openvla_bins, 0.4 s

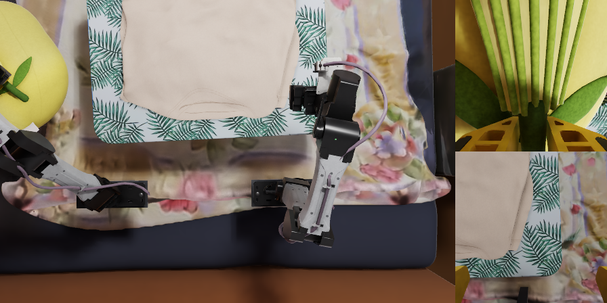R 218 -149 1200, -2 -48 87, 100 -3 1, 94. L -604 -189 1350, 9 -8 99, 66 -74 -12, 18. Camera 1782, 1 2 -100

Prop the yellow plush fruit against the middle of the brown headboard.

128 128 128 128 128 128 255 187 159 67 163 160 79 0
